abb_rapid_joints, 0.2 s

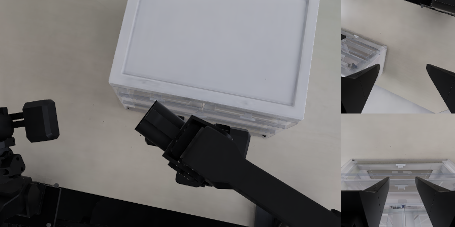R joints 62 86 62 -56 20 -116, 189 -55 122, 38 -2 -93, 7 100 1, 45. L joints -3 49 60 -85 12 161, 142 242 223, 27 -23 -93, -21 94 -29, 86. Camera 68 -18 869, 19 3 -98, 14 -99 0
T_ROB_R: MoveAbsJ [61.8,86.2,62.4,-56.4,19.7,-115.9], vmax, fine, tool0;
T_ROB_R: g_MoveTo 45.4;
T_ROB_L: MoveAbsJ [-2.9,48.8,60.4,-84.6,12.2,161.1], vmax, fine, tool0;
T_ROB_L: g_MoveTo 86.0;

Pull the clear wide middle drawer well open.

T_ROB_R: MoveAbsJ [59.2,87.1,61.7,-53.6,19.2,-119.0], vmax, fine, tool0;
T_ROB_R: g_MoveTo 42.4;
